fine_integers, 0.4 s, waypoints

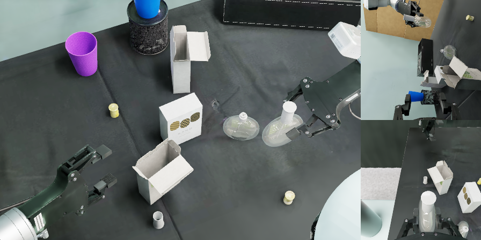R 377 -119 213, -4 86 -51, 100 4 0, 28. L 404 176 213, 40 -90 -17, -29 5 -96, 53. Camera 6 207 961, 50 -19 -85, -36 -93 0
37713,-11855,21278,-15535,-16141,-8847,2793,40413,17633,21314,-7516,21947,-19490,5301

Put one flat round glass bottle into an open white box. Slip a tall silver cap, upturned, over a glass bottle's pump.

37712,-11959,21179,-15584,-16129,-8830,0,40833,18408,17305,-16835,23209,-18427,5322
